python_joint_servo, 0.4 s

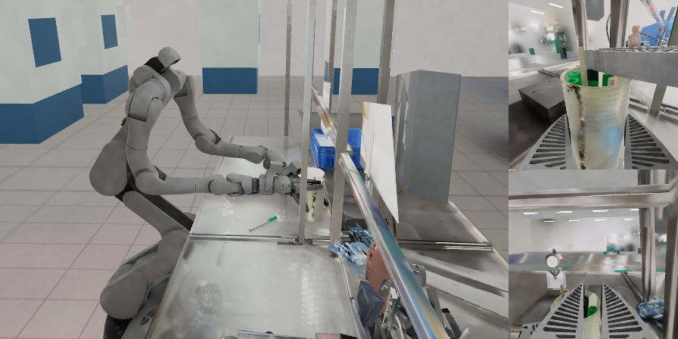R joints -65 4 -13 -104 -6 -1 -3, 633 -78 164, 99 15 -3, 15 -99 -1, 28. L joints 40 12 20 -85 -4 17 -33, 633 -65 63, 61 -72 -34, -76 -65 0, 95. Camera 557 -1764 837, -10 93 -34, 99 11 0
right.servo_j([-1.134, 0.061, -0.219, -1.816, -0.109, -0.023, -0.049])
right.gripper.move(0.028)
left.servo_j([0.700, 0.208, 0.350, -1.484, -0.062, 0.302, -0.575])
left.gripper.move(0.095)

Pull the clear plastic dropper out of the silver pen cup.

right.servo_j([-1.134, 0.060, -0.218, -1.807, -0.109, -0.014, -0.049])
right.gripper.move(0.013)
left.gripper.move(0.090)
